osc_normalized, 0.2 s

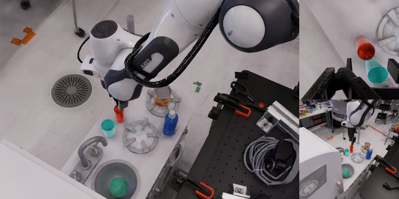R 671 -18 131, -1 0 -100, -89 46 1, 60. Camera 270 412 1059, 28 -45 -85, -85 -53 0

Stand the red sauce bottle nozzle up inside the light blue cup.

[-0.003, -0.002, 0.001, 0.000, 0.000, 0.000, -0.36]
